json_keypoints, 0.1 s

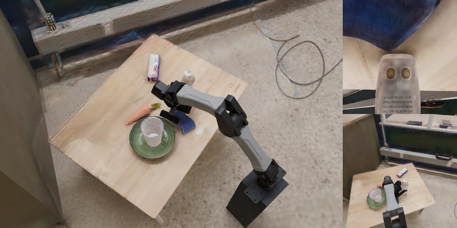R 514 -37 95, 24 -62 -75, 94 35 1, 74. Camera -65 576 1311, 37 -33 -87, -66 -75 0
{"arm": {"points": [485.6, 37.3, 184.9, 470.5, -53.2, 94.5, 558.4, -20.0, 95.3]}}

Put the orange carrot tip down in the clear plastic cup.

{"arm": {"points": [479.5, 37.2, 255.2, 466.2, -49.3, 160.7, 553.9, -16.5, 164.8]}}
